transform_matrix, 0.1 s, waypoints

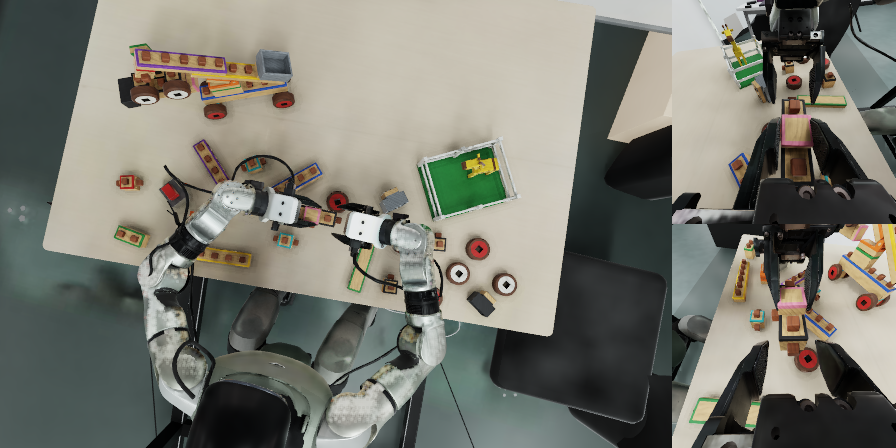R 331 -44 118, 2 84 -54, 100 3 9, 51. L 329 7 136, 7 -88 -46, -100 -4 -9, 31. Camera 268 -50 935, 7 1 -100, 25 -97 0
right matrix: -0.093 0.996 0.019 0.331 0.541 0.034 0.840 -0.044 0.836 0.088 -0.542 0.118; gripper: 0.051
left matrix: -0.061 -0.995 0.074 0.329 -0.466 -0.037 -0.884 0.007 0.883 -0.088 -0.462 0.136; gripper: 0.031

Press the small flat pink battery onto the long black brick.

right matrix: -0.090 0.996 0.023 0.332 0.534 0.029 0.845 -0.029 0.841 0.088 -0.534 0.110
left matrix: -0.053 -0.995 0.084 0.328 -0.464 -0.050 -0.885 0.007 0.884 -0.085 -0.459 0.136; gripper: 0.000
